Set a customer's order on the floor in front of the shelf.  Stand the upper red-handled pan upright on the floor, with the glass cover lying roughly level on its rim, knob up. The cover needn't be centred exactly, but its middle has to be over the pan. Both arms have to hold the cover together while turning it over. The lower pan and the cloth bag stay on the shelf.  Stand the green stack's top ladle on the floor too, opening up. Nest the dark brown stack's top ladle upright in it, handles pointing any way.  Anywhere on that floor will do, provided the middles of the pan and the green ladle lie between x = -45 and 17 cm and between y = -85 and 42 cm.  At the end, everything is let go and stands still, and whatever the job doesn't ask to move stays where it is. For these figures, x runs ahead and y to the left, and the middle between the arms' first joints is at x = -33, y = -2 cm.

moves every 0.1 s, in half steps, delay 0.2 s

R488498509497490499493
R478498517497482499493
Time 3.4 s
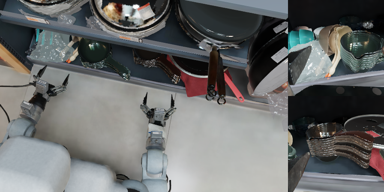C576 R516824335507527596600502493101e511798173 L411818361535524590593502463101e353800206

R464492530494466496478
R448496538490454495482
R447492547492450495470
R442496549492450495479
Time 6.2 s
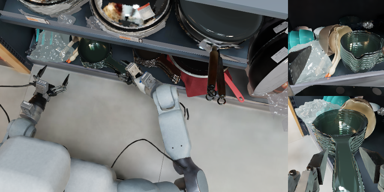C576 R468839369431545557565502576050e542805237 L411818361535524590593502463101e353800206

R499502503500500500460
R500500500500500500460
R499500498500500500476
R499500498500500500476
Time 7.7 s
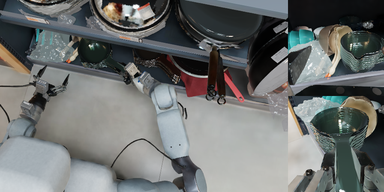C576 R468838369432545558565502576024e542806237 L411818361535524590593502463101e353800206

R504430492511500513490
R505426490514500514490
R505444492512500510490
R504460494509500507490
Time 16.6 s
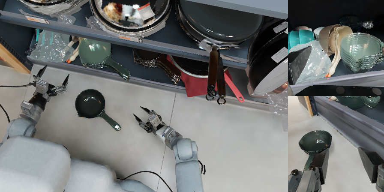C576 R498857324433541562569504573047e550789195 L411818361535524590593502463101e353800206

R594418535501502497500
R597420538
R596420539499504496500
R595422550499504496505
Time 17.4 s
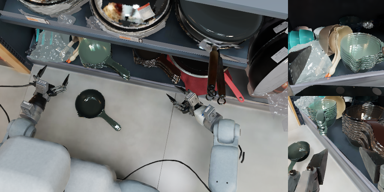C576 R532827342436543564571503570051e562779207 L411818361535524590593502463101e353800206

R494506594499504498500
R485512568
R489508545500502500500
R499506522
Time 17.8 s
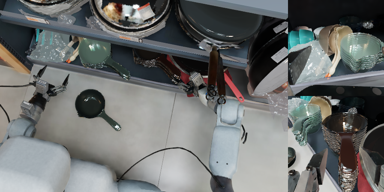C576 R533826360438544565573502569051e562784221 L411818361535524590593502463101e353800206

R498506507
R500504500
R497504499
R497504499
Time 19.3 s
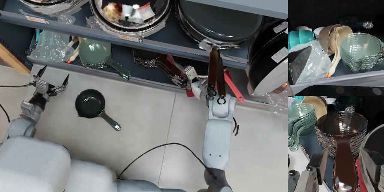C576 R527833367441545567576502565051e559790227 L411818361535524590593502463101e353800206

R500508506500502500460
R501502504502500499460
R503500501502500499460
R503500501500500500476
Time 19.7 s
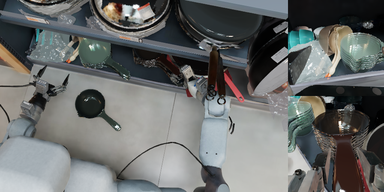C576 R527835368441545568576502565025e557791228 L411818361535524590593502463101e353800206

R503500501500500500476
R503500501500500500476
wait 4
R500484500
R500468500503500501490
R503446497506500504490
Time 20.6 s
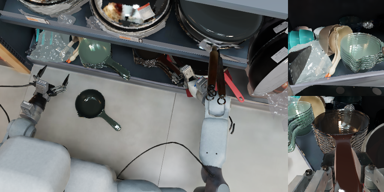C576 R527835368441545567576502565025e558791228 L411818361535524590593502463101e353800206

R504436494509500507490
R505430490512500510490
R504426488516500513490
R505444490514500510490
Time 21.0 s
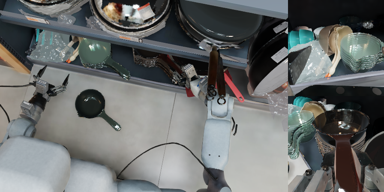C576 R527824367439538570576503565025e559790225 L411818361535524590593502463101e353800206

R504462492510500505490
R500480496
R499488498
R500492500
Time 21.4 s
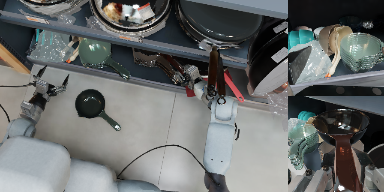C576 R528816365438531572576502565025e559790222 L411818361535524590593502463101e353800206

R500492500
R500492500
R500492500
R500492500
R500496500
hold
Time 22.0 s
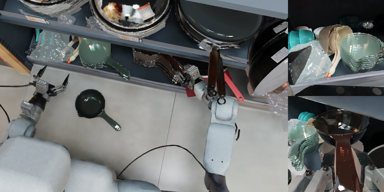C576 R528816365438530572576502565025e559789222 L411818361535524590593502463101e353800206

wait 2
R486500486
R472500472
R445500444500496500490
R425500423
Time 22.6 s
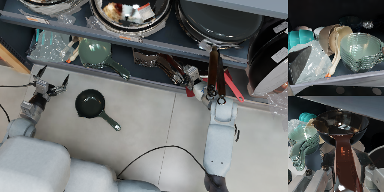C576 R525815361438530572576502565025e558788215 L411818361535524590593502463101e353800206

R408500406501494502490
R399498401501494502490
R398498399
R398498399500494500490
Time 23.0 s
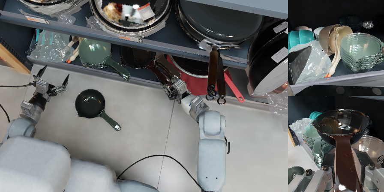C576 R508816344436530571575502567025e556785200 L411818361535524590593502463101e353800206

R398500397501492502490
R401502400501494502490
R404520403500494500490
R406534407500494500490
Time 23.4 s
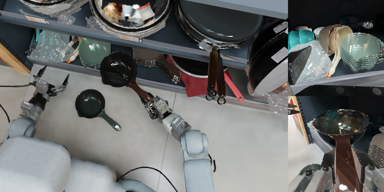C576 R489818324433530568572501570025e550780185 L411818361535524590593502463101e353800206

R429558430498494501490
R450574450496492501490
R480578480496494500490
R493574494495496498490
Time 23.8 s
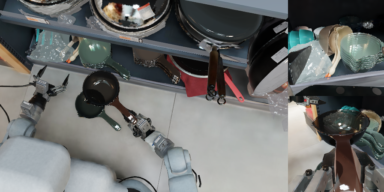C576 R477827312430530565568501573025e545779178 L411818361535524590593502463101e353800206

R495590504497496497490
R486612503497494497490
R467622508495496498490
R454618513495498498490
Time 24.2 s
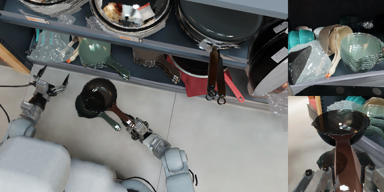C576 R474848311428533561565501576025e541788182 L411818361535524590593502463101e353800206

R447594513
R451576512495500498490
R463550509
R475534507
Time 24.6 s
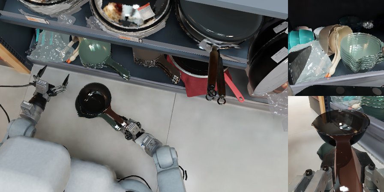C576 R465864313428536560564502576025e536797187 L411818361535524590593502463101e353800206

R489518504
R496508501
hold
hold
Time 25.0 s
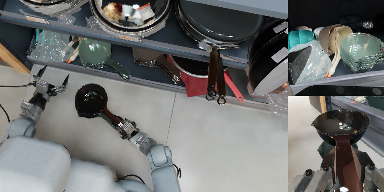C576 R462868314428536559564502576025e532801190 L411818361535524590593502463101e353800206

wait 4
R490514502
R482528503
R474550503
R472564506
R480570503
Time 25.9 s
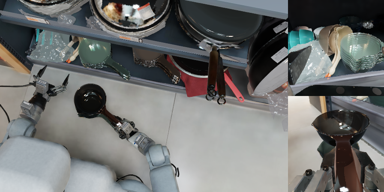C576 R459873315428536560564502576025e530803192 L411818361535524590593502463101e353800206

R490570502
R498570501
R500570500
R501558497
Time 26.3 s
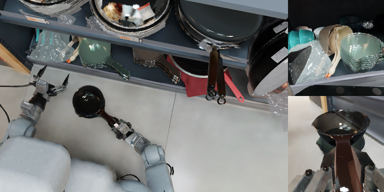C576 R455886316428536560564502577025e525808197 L411818361535524590593502463101e353800206

R503544497
R504530499
R502524499
R499520498
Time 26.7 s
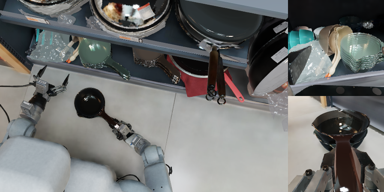C576 R456895316428536560565502576025e522811201 L411818361535524590593502463101e353800206

R499516498
R499510498
R500504500
hold
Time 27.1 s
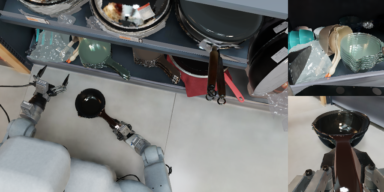C576 R456897316428536560565502576025e521812202 L411818361535524590593502463101e353800206

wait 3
R499500498500500500524
R499500498500500500524
R499500498500500500520
R499500498500500500507
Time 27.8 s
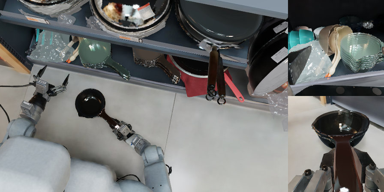C576 R456898316428536560565502576043e521812202 L411818361535524590593502463101e353800206

hold
hold
hold
R505486496
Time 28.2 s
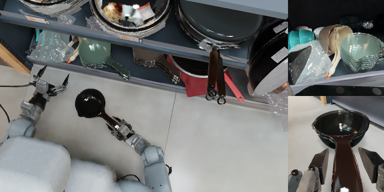C576 R456898316428536560565502576047e522812201 L411818361535524590593502463101e353800206

R510472492
R524458485
R530448478
R525458480
R516468486
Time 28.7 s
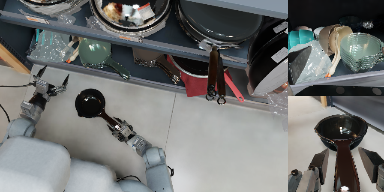C576 R459890312428536560565502576047e525809197 L411818361535524590593502463101e353800206

R508484493
R506494498
hold
hold
